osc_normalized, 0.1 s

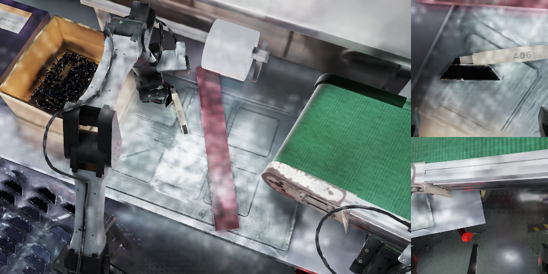R 276 -275 316, 49 0 -87, 0 -100 0, 98. L 465 348 89, 16 -17 -97, -76 -66 -1, 97. Camera 15 -51 1154, 33 19 -92, 50 -86 0

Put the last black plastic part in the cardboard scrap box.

[0.000, 0.000, 0.000, 0.000, 0.000, 0.000, -1.00, 0.000, 0.003, 0.007, 0.000, 0.000, 0.000, -1.00]
